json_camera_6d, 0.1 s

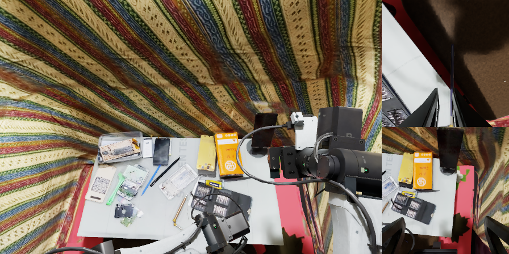R 243 76 578, -1 5 100, 100 -8 1, 98. L 51 356 728, 4 49 87, -56 74 -39, 19. Camera 847, -3 -50 -87
{"right": {"position": [0.243, 0.076, 0.578], "rotation": [-0.084, -0.995, 0.051, 0.996, -0.084, 0.010], "gripper": 0.098}, "left": {"position": [0.051, 0.356, 0.728], "rotation": [0.830, 0.467, -0.305, -0.556, 0.736, -0.387], "gripper": 0.019}}

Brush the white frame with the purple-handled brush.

{"right": {"position": [0.243, 0.076, 0.578], "rotation": [-0.084, -0.995, 0.051, 0.996, -0.084, 0.010], "gripper": 0.098}, "left": {"position": [0.048, 0.358, 0.729], "rotation": [0.827, 0.479, -0.295, -0.562, 0.719, -0.409], "gripper": 0.018}}
